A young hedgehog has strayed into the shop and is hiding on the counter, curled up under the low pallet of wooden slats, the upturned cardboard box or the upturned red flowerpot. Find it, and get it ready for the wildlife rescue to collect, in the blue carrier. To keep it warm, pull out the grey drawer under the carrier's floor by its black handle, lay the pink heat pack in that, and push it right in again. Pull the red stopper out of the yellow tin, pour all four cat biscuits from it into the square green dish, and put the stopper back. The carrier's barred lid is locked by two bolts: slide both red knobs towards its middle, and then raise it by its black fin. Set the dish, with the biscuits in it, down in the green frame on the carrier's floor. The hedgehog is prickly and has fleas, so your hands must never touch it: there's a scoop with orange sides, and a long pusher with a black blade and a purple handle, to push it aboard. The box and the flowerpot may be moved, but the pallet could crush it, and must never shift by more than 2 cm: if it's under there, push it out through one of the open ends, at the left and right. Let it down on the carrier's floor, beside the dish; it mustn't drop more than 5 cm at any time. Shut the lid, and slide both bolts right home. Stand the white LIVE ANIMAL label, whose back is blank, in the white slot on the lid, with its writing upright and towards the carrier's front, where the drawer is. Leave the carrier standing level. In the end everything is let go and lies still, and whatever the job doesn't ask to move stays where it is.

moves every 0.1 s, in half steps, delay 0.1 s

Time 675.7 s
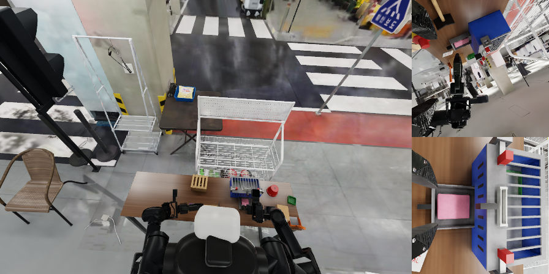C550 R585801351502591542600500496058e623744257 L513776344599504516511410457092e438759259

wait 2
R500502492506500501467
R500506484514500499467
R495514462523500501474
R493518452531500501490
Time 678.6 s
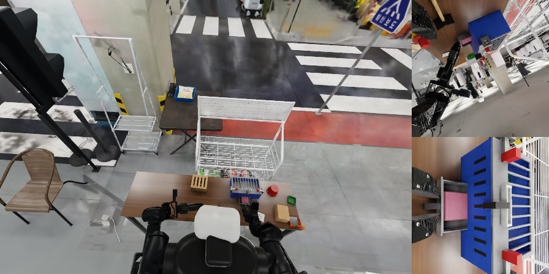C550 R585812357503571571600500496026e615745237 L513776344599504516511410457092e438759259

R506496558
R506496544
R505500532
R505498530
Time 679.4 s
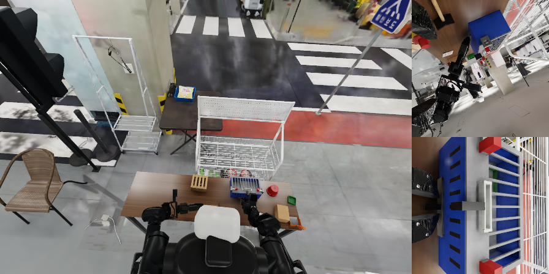C550 R585812369503571571600500496026e613750246 L513776344599504516511410457092e438759259

R501456471
R504448464
R503454470
R503468479
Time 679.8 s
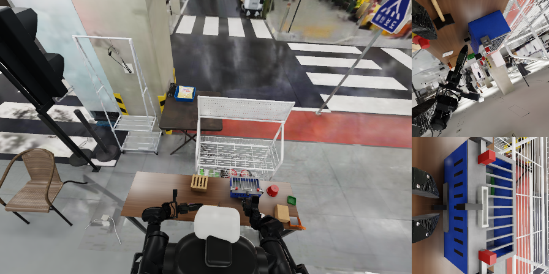C550 R585803362502571571600500496026e614747241 L513776344599504516511410457092e438759259

R504484489
R505494497
R504498501
R504498501
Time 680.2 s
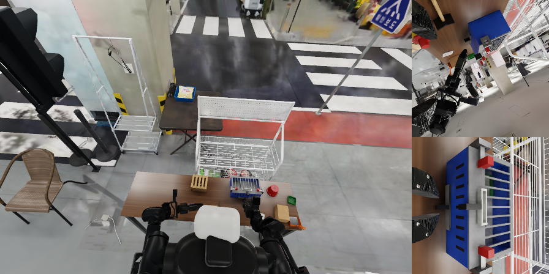C550 R585801360503571571600500496026e615746239 L513776344599504516511410457092e438759259

R504498501
R502498501
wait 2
R500476502
R500452502
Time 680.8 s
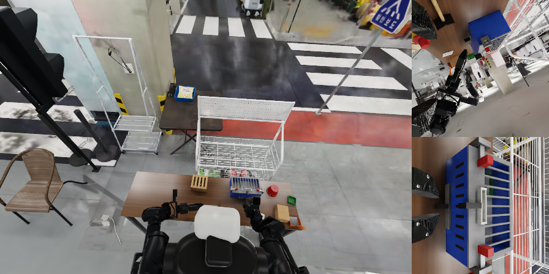C550 R585800360503571570600500496026e615746239 L513776344599504516511410457092e438759259

R501416506
R499398506
R499384513
R497382515
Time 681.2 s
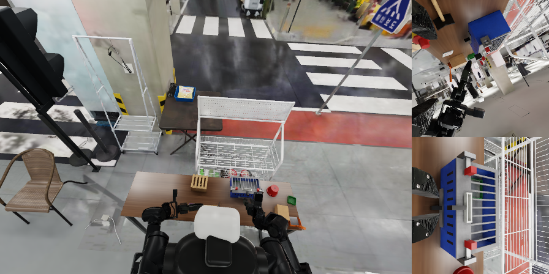C550 R584782360502572569600500496026e616747247 L513776344599504516511410457092e438759259

R480392529
R463402542
R446448548e532480599
R440486549e518484582
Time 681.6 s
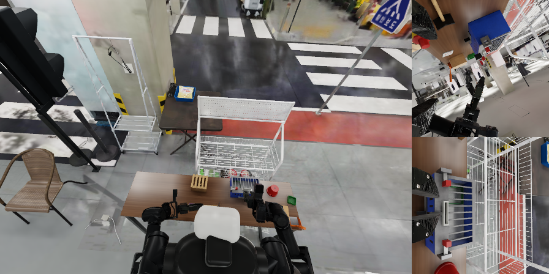C550 R579765365503571571600500495026e618748261 L513776344599504516511410457092e438759259

R440508541
R450530532
R461554528e483510516
R467564518e489508505
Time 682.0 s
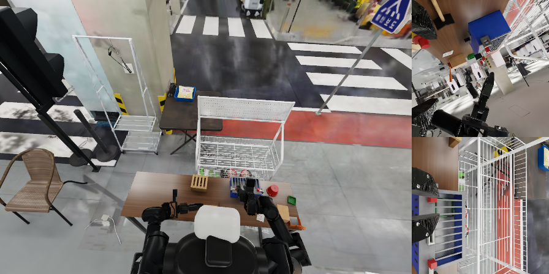C550 R569767374503570571600500495026e617748272 L513776344599504516511410457092e438759259

R482566510
R489572505
R498562499
R497552503
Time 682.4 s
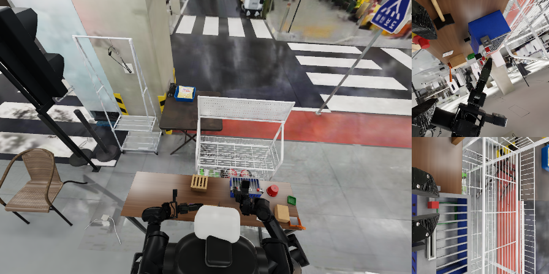C550 R566780376503570571600500496026e616750270 L513776344599504516511410457092e438759259

R501548512
R514534507
R524518498
R533504500
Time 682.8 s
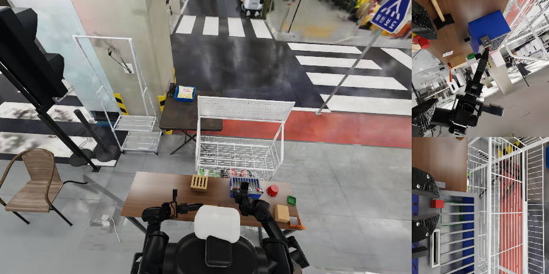C550 R568787378503570571600500496026e616750268 L513776344599504516511410457092e438759259

R533502498
R513488495
R494474491
R518470490
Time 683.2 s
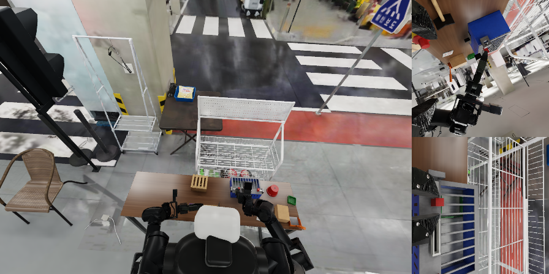C550 R572786377503571570600500496026e619747266 L513776344599504516511410457092e438759259

R551472488
R548486493
R546494495
R558500494
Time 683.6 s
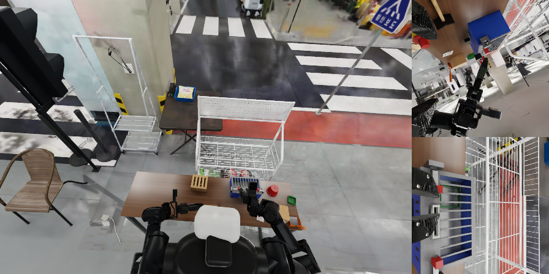C550 R579781375503571571600500496026e624743263 L513776344599504516511410457092e438759259

R575500496
R573502497
R575504496
R575502496
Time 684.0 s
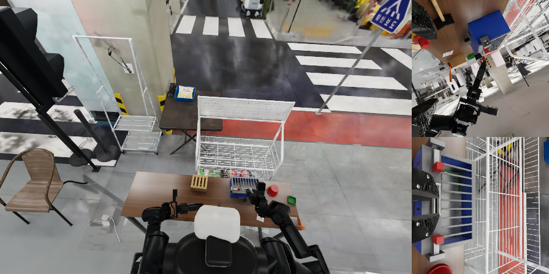C550 R593781374502570571600500497026e631736257 L513776344599504516511410457092e438759259

R571510497
R570516502
R545528508
R515538513
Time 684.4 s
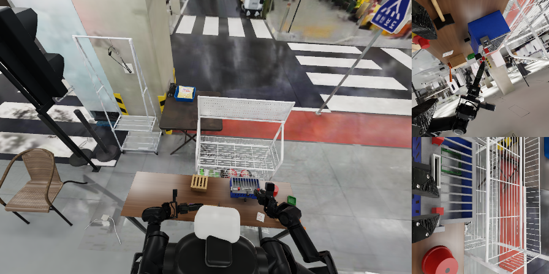C550 R606784375503570571600500496026e634732254 L513776344599504516511410457092e438759259

R483528508
R472512503
R468500504
R466500502
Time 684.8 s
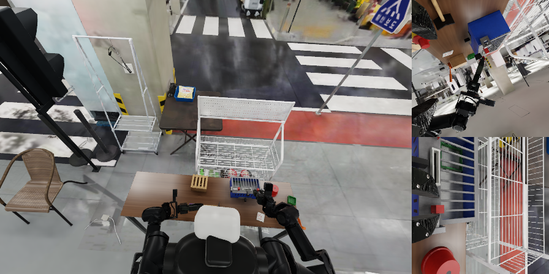C550 R603787376504571571600499495026e633733255 L513776344599504516511410457092e438759259

R485486495
R504470489
R487472470504500501500
R465484455510502500500
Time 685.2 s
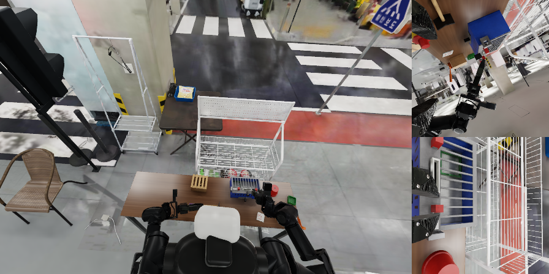C550 R601783375503570571600500496026e632734254 L513776344599504516511410457092e438759259

R454496455508500500500
R453502460508498500500
R452504462512500499500
R446512455509498502500
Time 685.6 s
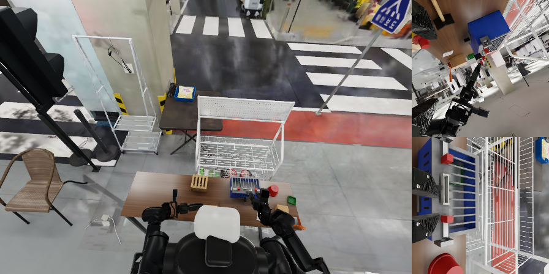C550 R593782367505564577600499495026e629735245 L513776344599504516511410457092e438759259

R462508468
R478516495502500501500
R487520513
R487524515502500501500
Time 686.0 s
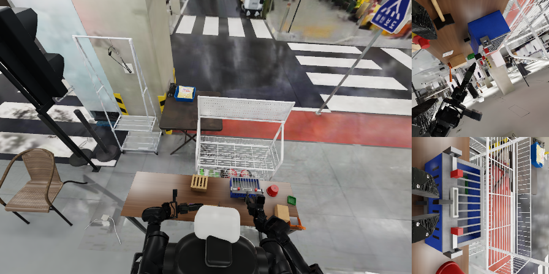C550 R587784364504561579600500495026e626737239 L513776344599504516511410457092e438759259

R493516512
R496514509
R498510511
R499510513
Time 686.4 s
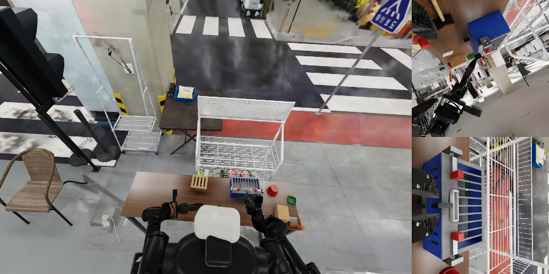C550 R586787366504560580600500495026e624739241 L513776344599504516511410457092e438759259

R499512513
R499510513
R500508510
R499506504
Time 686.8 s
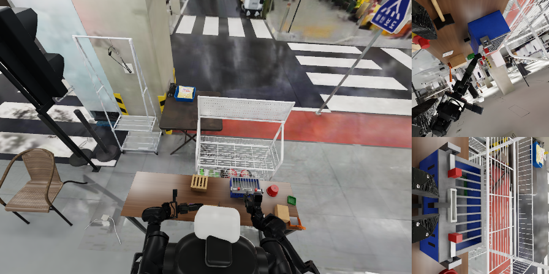C550 R586789368504560580600500495026e624740243 L513776344599504516511410457092e438759259

hold
hold
hold
R498500500500500500494
R498500500500500500494
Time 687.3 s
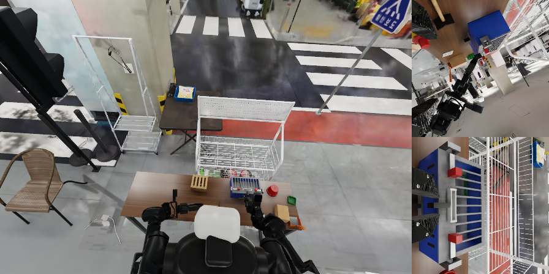C550 R586789369504560580600500495025e624741243 L513776344599504516511410457092e438759259

R500500500500500500488
R500500500500500500488
R500500500500500500489
R500500500500500500491
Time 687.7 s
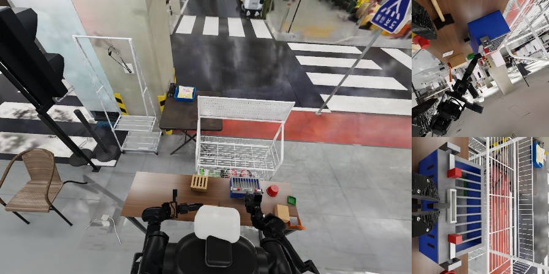C550 R586789369504560580600500495012e623741243 L513776344599504516511410457092e438759259

R500500500500500500493
R500500500500500500494
R500500500500500500495
R500500500500500500495
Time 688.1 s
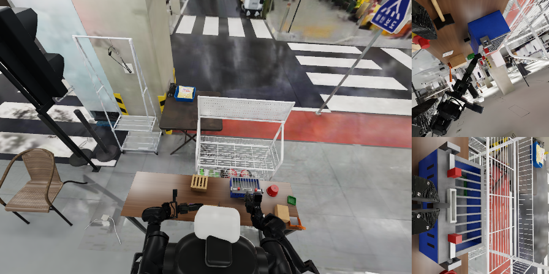C550 R586789369504560580600500495009e624741244 L513776344599504516511410457092e438759259

R501476504496498501504
R499454506492498500500
R502424524492500500500
R501406541492500500500
R504402559494498499500
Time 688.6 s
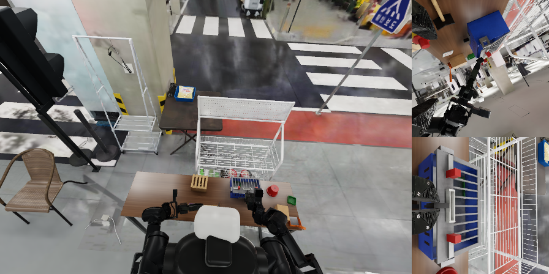C550 R585781370503567574600500495010e625741252 L513776344599504516511410457092e438759259

R506408568494500499500
R508422576492500500500
R507432583490500500500
R509450580490502500500
